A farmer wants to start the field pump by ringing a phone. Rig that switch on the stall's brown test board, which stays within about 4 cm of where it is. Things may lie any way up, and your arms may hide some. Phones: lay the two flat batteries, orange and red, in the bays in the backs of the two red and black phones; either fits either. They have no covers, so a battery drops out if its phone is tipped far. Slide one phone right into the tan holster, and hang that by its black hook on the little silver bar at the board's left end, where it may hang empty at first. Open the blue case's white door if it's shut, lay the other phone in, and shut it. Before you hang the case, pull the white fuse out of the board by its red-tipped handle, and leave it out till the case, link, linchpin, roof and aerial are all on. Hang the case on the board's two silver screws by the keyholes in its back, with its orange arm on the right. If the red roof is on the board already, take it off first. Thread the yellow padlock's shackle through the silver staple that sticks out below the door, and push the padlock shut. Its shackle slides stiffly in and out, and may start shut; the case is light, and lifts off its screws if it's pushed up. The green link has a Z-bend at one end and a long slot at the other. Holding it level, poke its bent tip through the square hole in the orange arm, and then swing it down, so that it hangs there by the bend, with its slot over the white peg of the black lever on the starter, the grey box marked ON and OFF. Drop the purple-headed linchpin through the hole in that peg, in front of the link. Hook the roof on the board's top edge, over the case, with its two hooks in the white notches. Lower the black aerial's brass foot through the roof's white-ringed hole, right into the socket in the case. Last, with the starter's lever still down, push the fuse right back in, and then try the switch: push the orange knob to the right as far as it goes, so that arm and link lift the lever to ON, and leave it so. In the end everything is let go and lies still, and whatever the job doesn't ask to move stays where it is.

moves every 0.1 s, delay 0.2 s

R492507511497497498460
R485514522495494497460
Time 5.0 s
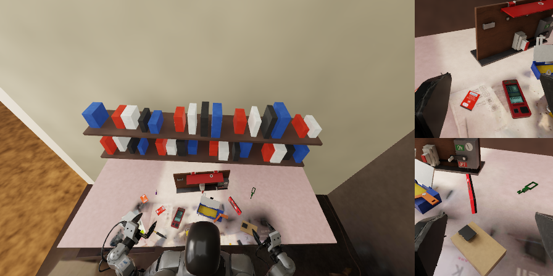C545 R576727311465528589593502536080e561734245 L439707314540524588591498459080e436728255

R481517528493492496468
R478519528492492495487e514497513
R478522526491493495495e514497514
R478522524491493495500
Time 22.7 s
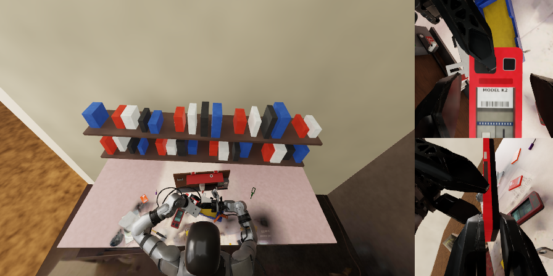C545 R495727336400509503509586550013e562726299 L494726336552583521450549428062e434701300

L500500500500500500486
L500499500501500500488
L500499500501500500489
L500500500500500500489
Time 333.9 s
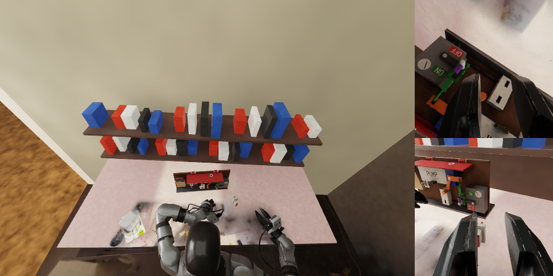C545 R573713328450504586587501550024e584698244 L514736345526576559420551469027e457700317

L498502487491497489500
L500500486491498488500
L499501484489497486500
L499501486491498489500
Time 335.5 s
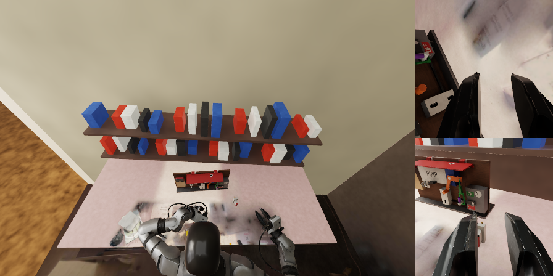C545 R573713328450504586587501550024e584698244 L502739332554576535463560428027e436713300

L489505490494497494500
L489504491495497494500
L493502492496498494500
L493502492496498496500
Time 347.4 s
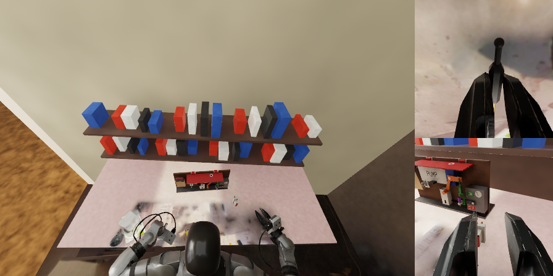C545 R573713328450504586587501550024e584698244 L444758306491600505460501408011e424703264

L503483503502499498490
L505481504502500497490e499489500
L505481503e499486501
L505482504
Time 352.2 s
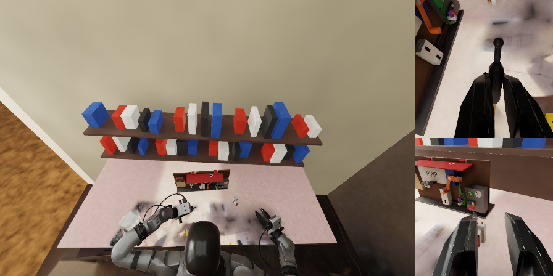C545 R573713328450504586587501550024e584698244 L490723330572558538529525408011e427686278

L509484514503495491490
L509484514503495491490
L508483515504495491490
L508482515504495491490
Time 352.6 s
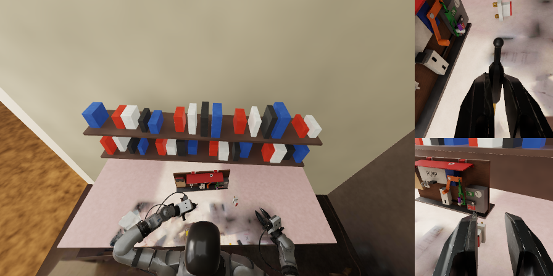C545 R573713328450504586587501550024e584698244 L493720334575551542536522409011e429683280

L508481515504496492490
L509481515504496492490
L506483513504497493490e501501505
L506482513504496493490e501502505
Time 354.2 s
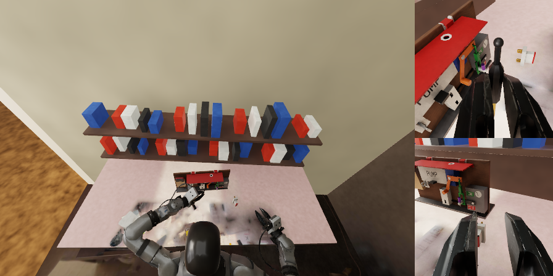C545 R573713328450504586587501550024e584698244 L504711347577532555554512417012e435681291

L501470507509498497490
L500483504506499499490
L499488504504499499490
L499488503504499499490
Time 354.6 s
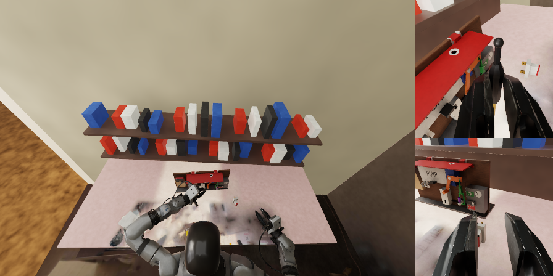C545 R573713328450504586587501550024e584698244 L505706350577527558557513419012e435685293

L499488503504499499490
L498491503
L498494502
L499496502
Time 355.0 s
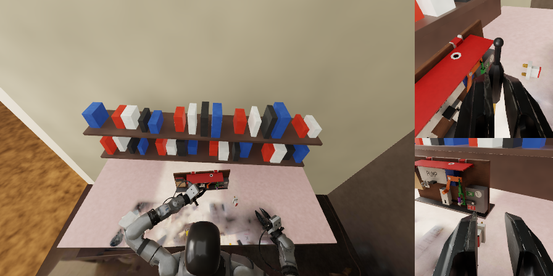C545 R573713328450504586587501550024e584698244 L506704350577525559557515419012e434685293

L499497501
hold
L499502500
hold
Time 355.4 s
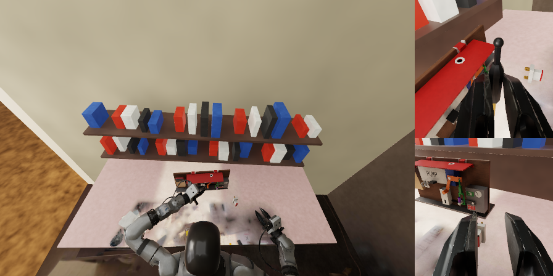C545 R573713328450504586587501550024e584698244 L505702351577524560557516420012e434685292

hold
L500497502500499498490
L500497502
L500497502
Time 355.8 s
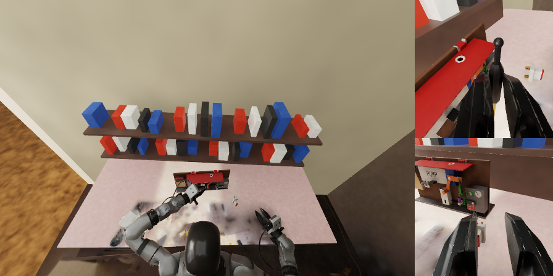C545 R573713328450504586587501550024e584698244 L505703351577524560558516420012e434685292

L500498501
hold
hold
hold
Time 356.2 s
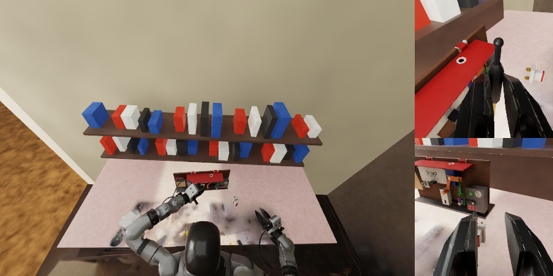C545 R573713328450504586587501550024e584698244 L505702351576523560558516420012e434685292

Le500499500
L498499499500498500490e500498498
L495499499501497501490e499496496
L493499497501497502490e498494493
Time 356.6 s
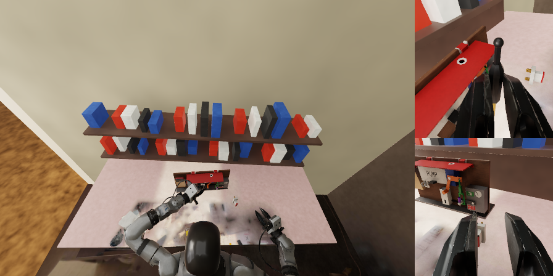C545 R573713328450504586587501550024e584698244 L505702351576522561559516421012e434685292

L491499496501496502490e497493491
L488500495500494501490e496493488
L486501494500493500490e495494486
L484502494499493499490e495496485
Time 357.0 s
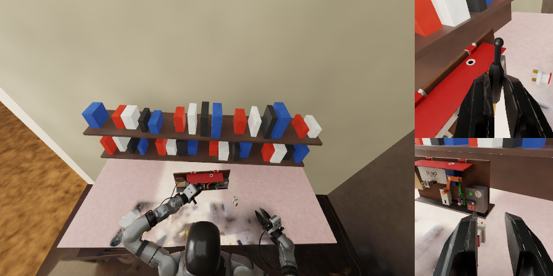C545 R573713328450504586587501550024e584698244 L502699351573521566563519424012e433683290

L483502494498492497490e494498485
L483503493497491495490e494500485
L485504492497492494490e494503485
L487506491496493492490e494506487
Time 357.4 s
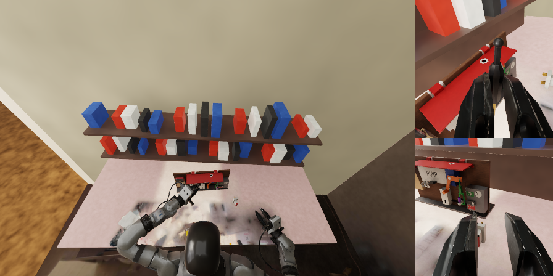C545 R573713328450504586587501550024e584698244 L495695349565515574572519433012e430682283

L490507491495493490490e494508488
L494505490495495489490e495509491
L499504489495497489490e495509493
L503502489496498488490e496510496
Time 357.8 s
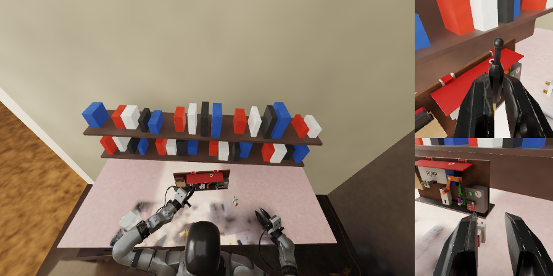C545 R573713328450504586587501550024e584698244 L491694347560510579579509439012e428684279

L507501489496500489490e497510499
L508503489496501489490e497512500
L508504490496502491490e496514502
L507510492494502493490e496515503
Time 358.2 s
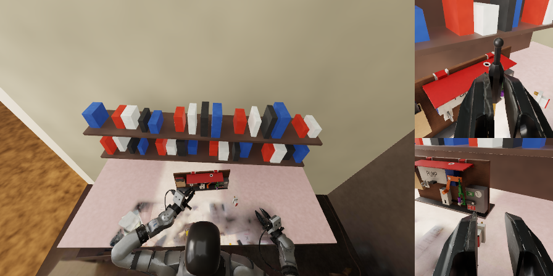C545 R573713328450504586587501550024e584698244 L492691343560502580580495440012e427688277

L505520495490501495490e497513504
L502530498487500499490e499506502
L502519498492500501490e500501500
L502509498497501501490
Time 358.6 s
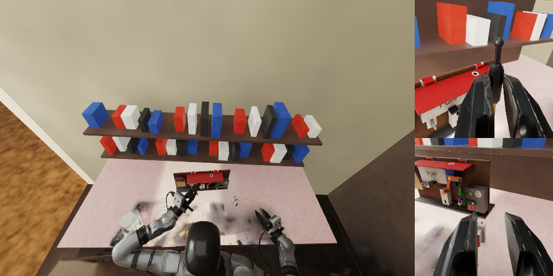C545 R573713328450504586587501550024e584698244 L493692341561499579578485439011e426692278

L502507498
L502507498
L502506499
L501504499
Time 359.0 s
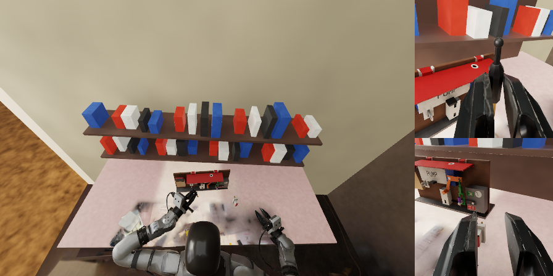C545 R573713328450504586587501550024e584698244 L493693341561501579578483440012e426692278

hold
hold
L501498499
hold
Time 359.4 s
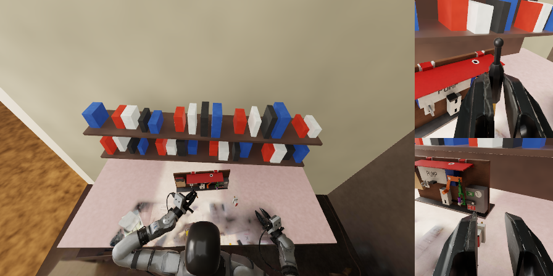C545 R573713328450504586587501550024e584698244 L493694341561502579578484440012e426692278

L499499501e500500500
L496497505502498500490e499504501
L490493511504496500490e499512504
L485491518506494500490e498520507
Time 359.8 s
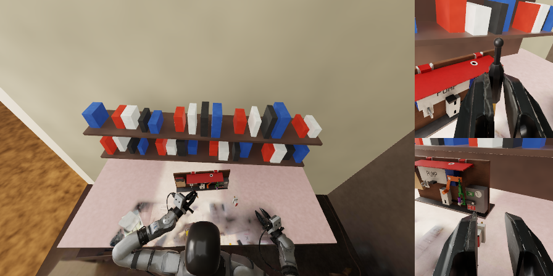C545 R573713328450504586587501550024e584698244 L494693341562501579578485439012e426694279

L480493524505493500490e500526510
L480493529506492501490e502529516
L480496533504492501490e506531522
L485499536502492502490e511530528
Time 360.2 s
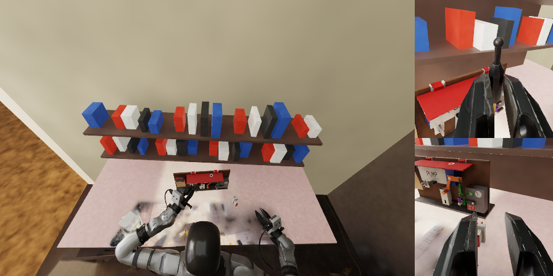C545 R573713328450504586587501550024e584698244 L489688347557491582581488442011e426701283

L491504538499494502490e517528534
L501508538497496504490e523523538
L512512538494498505490e528516540
L523513534493500508490e532508541
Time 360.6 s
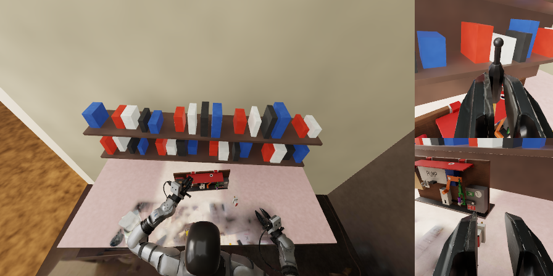C545 R573713328450504586587501550024e584698244 L488685360552488584584489446012e433711294

L532513529492502510490e536502540
L538514523492503512490e537497536
L541513517492504513490e537492531
L540512511493505513490e534489525
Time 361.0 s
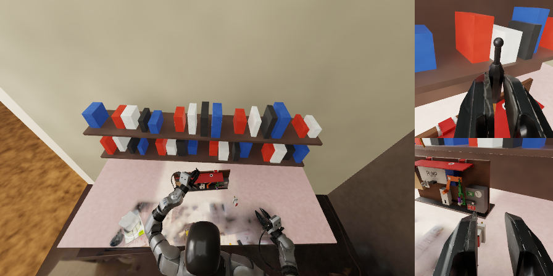C545 R573713328450504586587501550024e584698244 L498687369556497583583492444012e444714306

L536509505495505513490e529488519
L528507502497504511490e523490513
L518504500498502507490e515493508
L509501499499501504490e507496504
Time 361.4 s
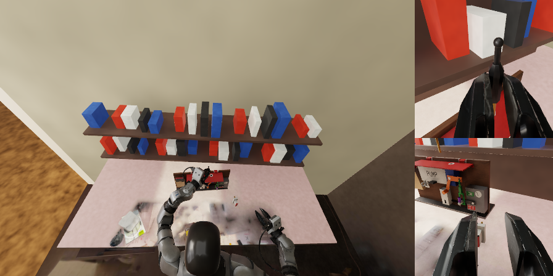C545 R573713328450504586587501550024e584698244 L513691372560512579579500439012e456711315

L505498498
L503496498
L504495498
L504495497
